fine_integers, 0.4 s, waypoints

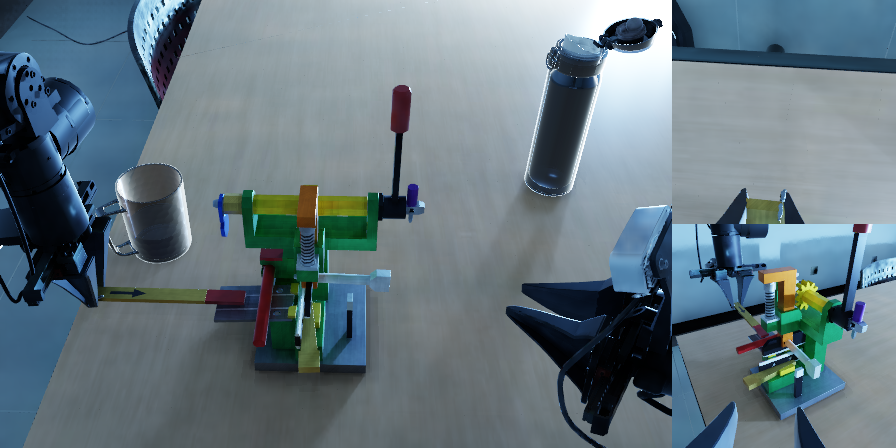R 319 -177 196, 52 85 -12, 85 -52 -5, 27. L 434 233 71, -3 -13 -99, 100 0 -3, 16. Camera -58 -41 600, 75 3 -65, 5 -100 0
31867,-17721,19589,-17241,-9167,-14845,2721,43352,23269,7126,21616,21761,-1690,1596

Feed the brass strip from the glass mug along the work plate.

31861,-17707,19593,-17226,-9185,-14838,2804,43539,22645,6813,21608,21767,-1675,0
